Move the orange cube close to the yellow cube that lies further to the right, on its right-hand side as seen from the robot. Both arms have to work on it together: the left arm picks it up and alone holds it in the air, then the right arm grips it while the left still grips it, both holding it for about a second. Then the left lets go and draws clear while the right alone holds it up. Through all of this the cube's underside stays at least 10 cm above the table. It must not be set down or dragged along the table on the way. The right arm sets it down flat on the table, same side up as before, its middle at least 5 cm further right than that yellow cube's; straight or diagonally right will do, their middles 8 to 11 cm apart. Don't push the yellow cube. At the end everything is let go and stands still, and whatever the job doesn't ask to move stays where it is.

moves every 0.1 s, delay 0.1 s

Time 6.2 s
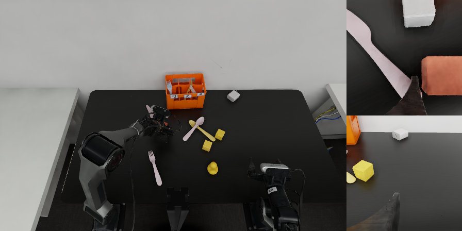C557 R588692320510538592600496491100 L487716369520588543591500458057

hold
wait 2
R499499500499500503500 L500500499500501500460
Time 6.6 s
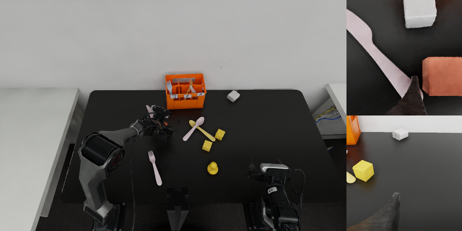C557 R588692320510538592600496491100 L486716370520588543591500458057

R497497500498500505500 L500500499500501500460
R494493501495501511500 L500500500500501500460
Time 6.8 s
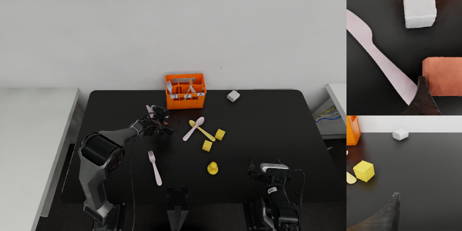C557 R588692320509539592600498491100 L486716370520588543591500458036

R491489502493501515500 L500500499500500500472
R488484504492502520500 L500500499499500500472
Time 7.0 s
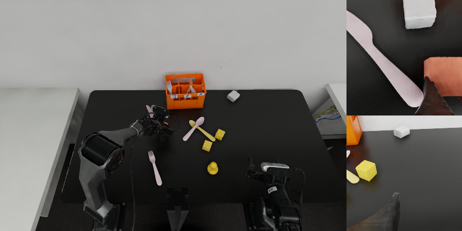C557 R587692320507542590599503490100 L486716370520588543590500457029

R486483505491503522500 L500500499499500500472
R485483506490503523500 L500495499
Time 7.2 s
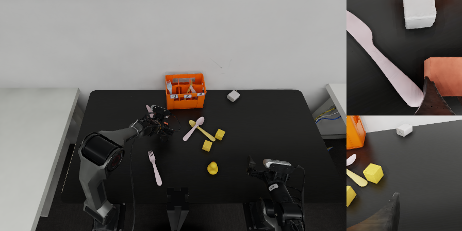C557 R586689320504547588598513489100 L486716370520588543591500457029

R484483507489503522500 L500489499
R482483509488504522500 L500477498500503500490
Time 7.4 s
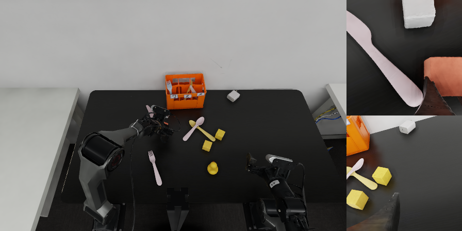C557 R583687321500551586596524486100 L486716369520588543590500457029

R482483510488504522500 L500466498501506500490
R481483511488505522500 L500464497502510501490
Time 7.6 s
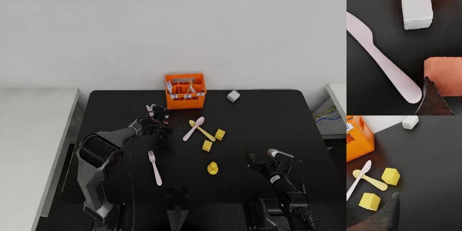C557 R581684322495557582592535482100 L486712369521588542590500456029

R479483512487505521500 L500466496503514502490
R478484513486505521500 L500471494503516502490
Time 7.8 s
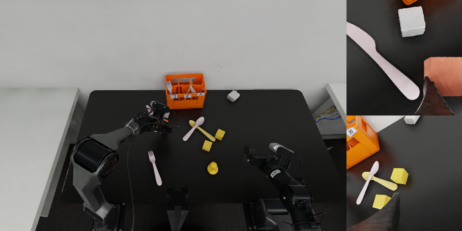C557 R578681324490561579586544477100 L486706369523587542587501451029

R477484514486506520500 L500473494502517502490
R477485515486506519500 L501475493502517502490
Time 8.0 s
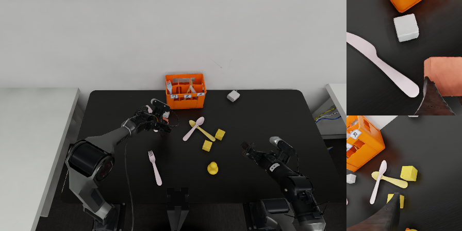C557 R574679326485565574580552470100 L486702368526587542582503443029

R475485515485507519500 L502476493502517501490
R473486516484507518500 L502477492503517501490
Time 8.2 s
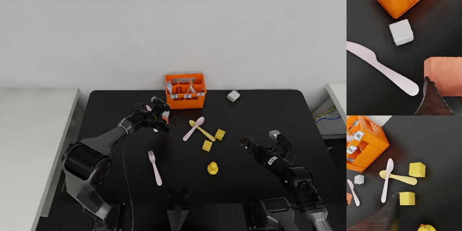C557 R571676329480569570573558463100 L486698367529587540576504436029

R471486517484507518500 L502478492503517501490
R469487518483508517500 L503479491503517502490
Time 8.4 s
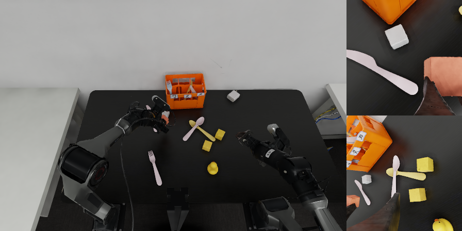C557 R567674331476572565565561455100 L486695366533586539570505429029

R468488518483508517500 L504479491502517502490
R466490518482508516500 L505480490502517501490
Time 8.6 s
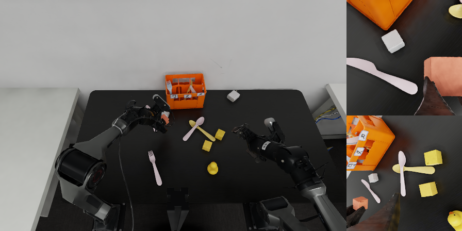C557 R562672334472575559557563447100 L487692365535586537563508423029

R465491518482508515500 L506480489502517501490
R462492518481508515500 L508481488502517501490
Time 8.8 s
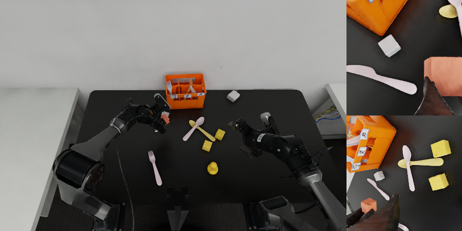C557 R557670338468578553549562439100 L487689364538586535555509417029

R461493518481509514500 L510482487503517501490
R459495517480509513500 L512484486503517501490
